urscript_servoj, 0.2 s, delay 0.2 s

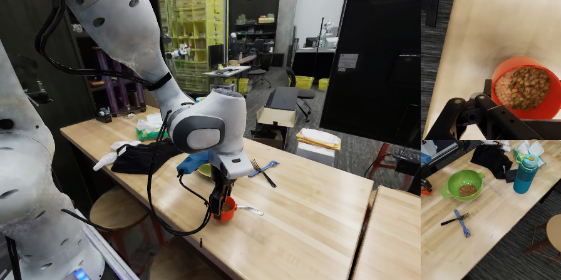R joints -24 -1 -8 -154 1 152 44, 343 -210 37, -3 2 -100, 97 24 -3, 73. Camera -27 -459 497, 70 54 -46, 60 -80 -2
servoj([-0.4179, -0.0146, -0.1340, -2.6923, 0.0115, 2.6525, 0.7674])
rq_move(43)

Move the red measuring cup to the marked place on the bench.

servoj([-0.4222, 0.0349, -0.1381, -2.6908, 0.0194, 2.7380, 0.7343])
rq_move(160)
